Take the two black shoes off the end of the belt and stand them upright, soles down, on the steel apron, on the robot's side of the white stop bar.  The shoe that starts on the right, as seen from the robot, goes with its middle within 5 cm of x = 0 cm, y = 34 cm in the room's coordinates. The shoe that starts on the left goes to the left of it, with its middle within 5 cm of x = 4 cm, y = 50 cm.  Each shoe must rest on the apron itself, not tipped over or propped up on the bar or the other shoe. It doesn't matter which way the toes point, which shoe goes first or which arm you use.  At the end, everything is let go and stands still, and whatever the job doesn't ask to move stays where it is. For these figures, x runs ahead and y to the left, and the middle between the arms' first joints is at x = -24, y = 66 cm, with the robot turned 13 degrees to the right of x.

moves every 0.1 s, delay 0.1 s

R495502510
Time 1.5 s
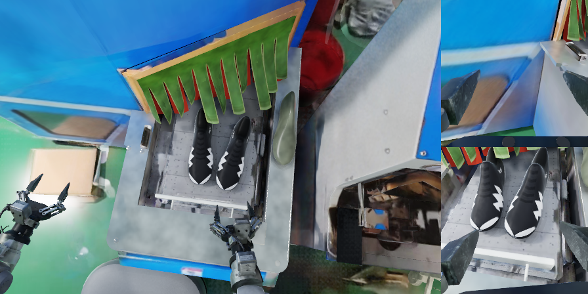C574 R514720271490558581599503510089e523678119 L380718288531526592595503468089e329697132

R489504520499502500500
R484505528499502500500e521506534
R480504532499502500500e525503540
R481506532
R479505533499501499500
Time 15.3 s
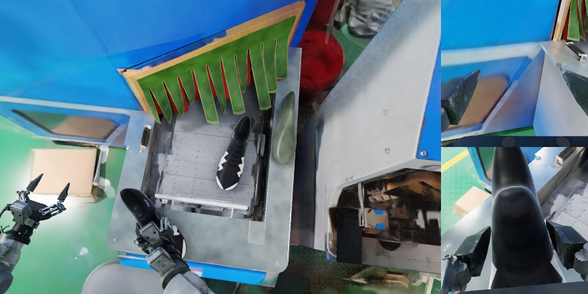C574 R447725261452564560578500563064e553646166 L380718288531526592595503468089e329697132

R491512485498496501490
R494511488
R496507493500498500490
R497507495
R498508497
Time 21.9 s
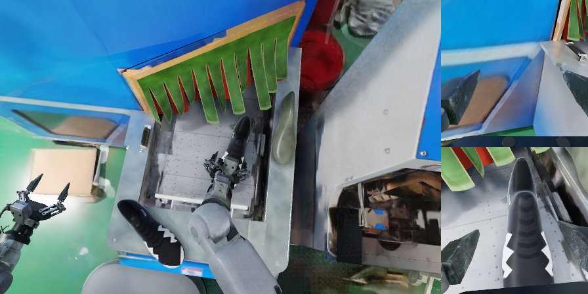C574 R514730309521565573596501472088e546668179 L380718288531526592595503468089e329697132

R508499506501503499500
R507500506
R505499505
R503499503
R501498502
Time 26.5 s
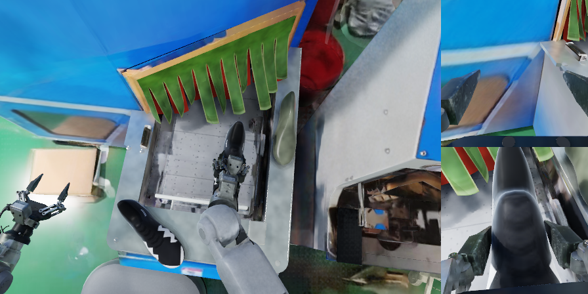C574 R515726308514565575598502481060e548662174 L380718288531526592595503468089e329697132

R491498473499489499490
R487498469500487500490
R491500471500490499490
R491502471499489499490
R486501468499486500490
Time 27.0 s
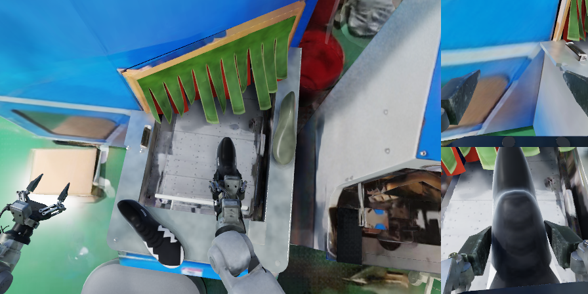C574 R510724296500565576600501499060e553647164 L380718288531526592595503468089e329697132

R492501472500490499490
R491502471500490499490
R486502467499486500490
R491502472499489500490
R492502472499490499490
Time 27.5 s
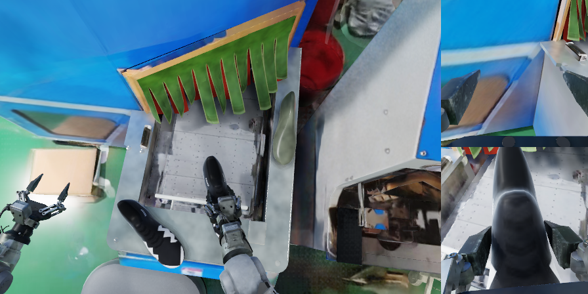C574 R503724281481564574597501524060e554628157 L380718288531526592595503468089e329697132

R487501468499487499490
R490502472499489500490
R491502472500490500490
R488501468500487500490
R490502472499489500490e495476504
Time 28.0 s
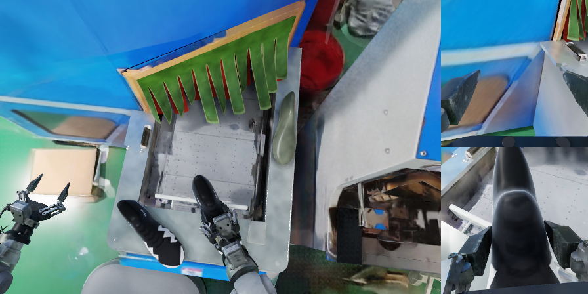C574 R497724269467564570591500542060e552616155 L380718288531526592595503468089e329697132

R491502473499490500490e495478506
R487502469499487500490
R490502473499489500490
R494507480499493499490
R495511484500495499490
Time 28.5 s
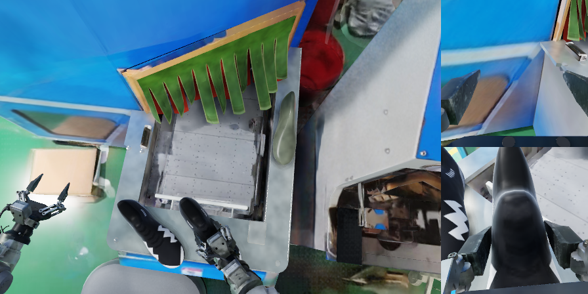C574 R490725254452565559578501562060e550606156 L380718288531526592595503468089e329697132

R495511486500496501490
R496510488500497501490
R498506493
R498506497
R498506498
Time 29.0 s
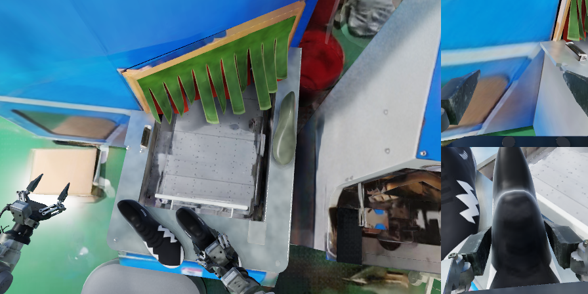C574 R488729249449565557575500566060e550607157 L380718288531526592595503468089e329697132

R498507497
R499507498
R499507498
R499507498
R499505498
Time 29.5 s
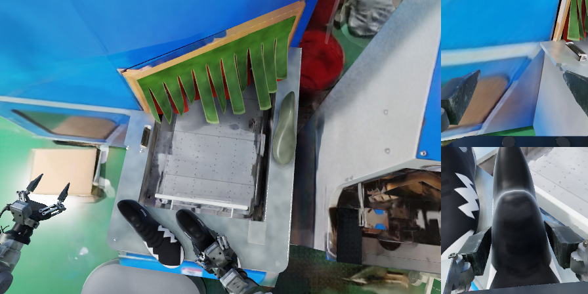C574 R488732248449565557575500567060e551610158 L380718288531526592595503468089e329697132

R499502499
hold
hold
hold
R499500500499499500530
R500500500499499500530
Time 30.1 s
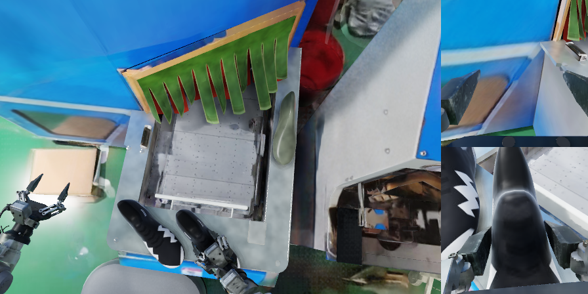C574 R488733247449565556575501567061e551611158 L380718288531526592595503468089e329697132

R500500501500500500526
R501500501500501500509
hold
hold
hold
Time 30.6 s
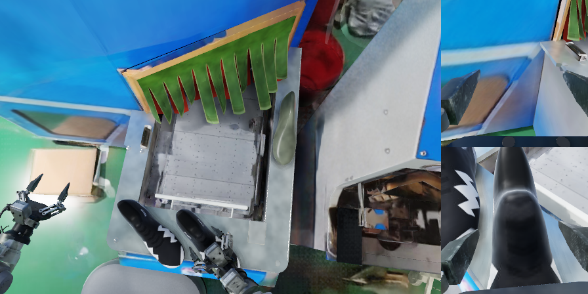C574 R488733247449565556575501567088e551610158 L380718288531526592595503468089e329697132

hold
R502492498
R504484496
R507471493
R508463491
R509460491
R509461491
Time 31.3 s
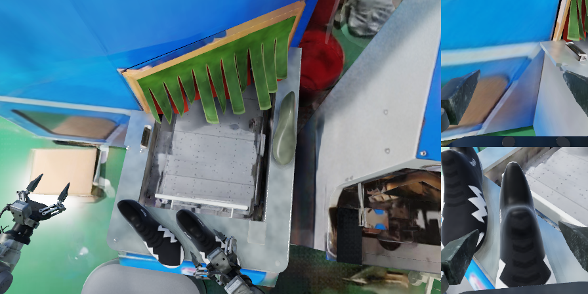C574 R490723245449565556575502566088e547598157 L380718288531526592595503468089e329697132

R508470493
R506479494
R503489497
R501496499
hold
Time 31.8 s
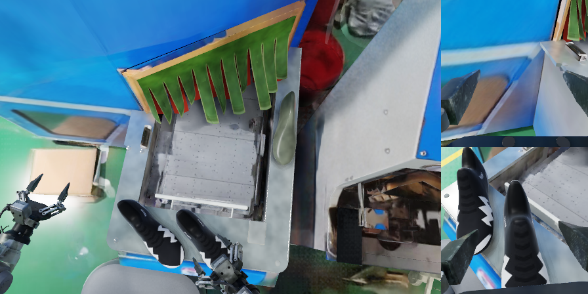C574 R493710242449565556575501566088e538582154 L380718288531526592595503468089e329697132

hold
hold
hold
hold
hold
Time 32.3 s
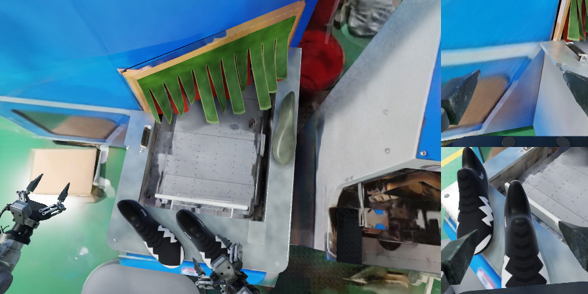C574 R493709242449565556575501566088e538582154 L380718288531526592595503468089e329697132

hold
hold
hold
hold
hold
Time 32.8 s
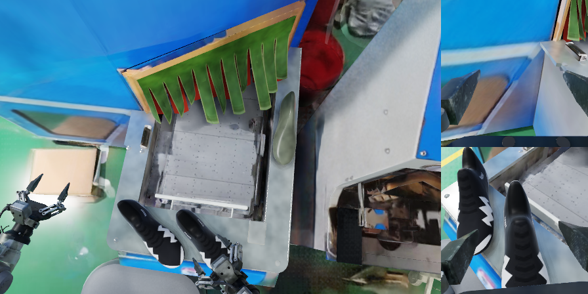C574 R493709242449565556575501566088e538582154 L380718288531526592595503468089e329697132

hold
hold
hold
hold
hold
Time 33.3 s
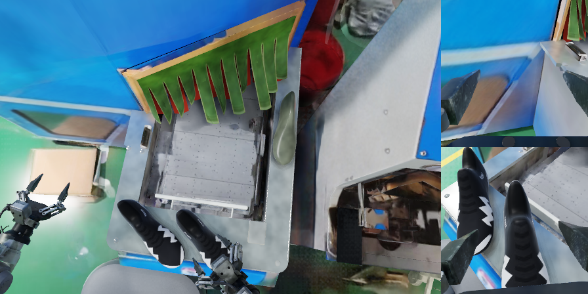C574 R493709242449565556575501566088e538582154 L380718288531526592595503468089e329697132

done
